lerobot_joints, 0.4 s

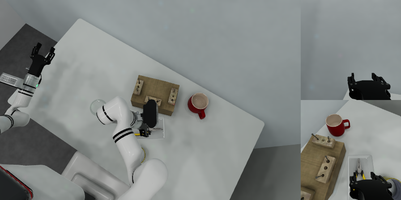R joints 63 113 -124 -63 36 96 118, 376 -150 94, 16 -28 -95, -86 -51 0, 52. L joints -16 -119 32 8 -142 -75 161, 453 421 176, 98 16 14, 16 -99 5, 62. Camera 258 -222 986, 25 13 -96, 49 -87 1
{"right_j1.pos": 63.3, "right_j2.pos": 112.7, "right_j3.pos": -123.8, "right_j4.pos": -63.2, "right_j5.pos": 35.9, "right_j6.pos": 96.0, "right_j7.pos": 117.9, "right_grip.pos": 84, "left_j1.pos": -16.5, "left_j2.pos": -119.4, "left_j3.pos": 32.3, "left_j4.pos": 7.7, "left_j5.pos": -142.0, "left_j6.pos": -74.7, "left_j7.pos": 161.3, "left_grip.pos": 100}

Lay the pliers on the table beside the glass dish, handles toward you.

{"right_j1.pos": 63.9, "right_j2.pos": 111.8, "right_j3.pos": -124.8, "right_j4.pos": -62.7, "right_j5.pos": 37.3, "right_j6.pos": 95.1, "right_j7.pos": 118.3, "right_grip.pos": 84, "left_j1.pos": -16.5, "left_j2.pos": -119.4, "left_j3.pos": 32.3, "left_j4.pos": 7.7, "left_j5.pos": -142.0, "left_j6.pos": -74.7, "left_j7.pos": 161.3, "left_grip.pos": 100}
